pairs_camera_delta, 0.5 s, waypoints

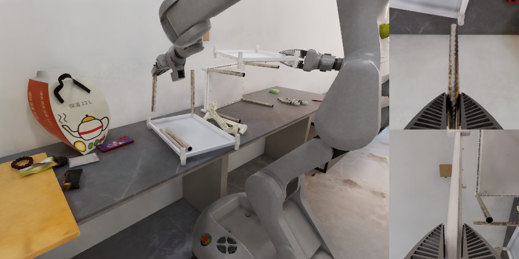R 443 -373 1169, -85 -28 44, -7 90 43, 29. L -190 -275 1124, -55 15 82, -78 26 -57, 21. Camera 503, 0 -92 -39

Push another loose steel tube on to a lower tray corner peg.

R: position x=-1 y=+0 z=+1 rotation rx=-0.1 ry=+0.0 rz=+0.0 grip=-29 | L: position x=-2 y=+15 z=+11 rotation rx=-0.3 ry=+0.1 rz=+0.9 grip=-7
